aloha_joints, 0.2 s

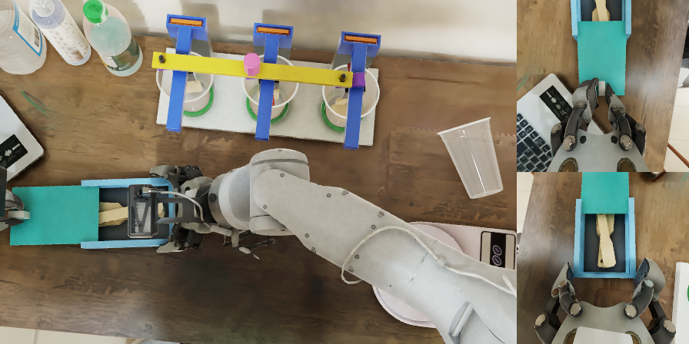R joints -34 -78 2 -72 -50 -32 24, 307 161 25, -13 72 -68, 98 17 0, 112. L joints 71 -13 -37 -83 83 -45 28, 271 373 38, 10 -63 -77, -99 -16 1, 10. Camera 227 -1 1007, 16 2 -99, 14 -99 0
[1.237, -0.229, -0.650, -1.446, 1.440, -0.791, 0.496, 0.08, -0.602, -1.356, 0.037, -1.262, -0.879, -0.553, 0.419, 0.93]

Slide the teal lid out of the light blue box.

[1.236, -0.228, -0.649, -1.441, 1.443, -0.792, 0.497, 0.00, -0.601, -1.356, 0.037, -1.262, -0.879, -0.553, 0.419, 0.59]
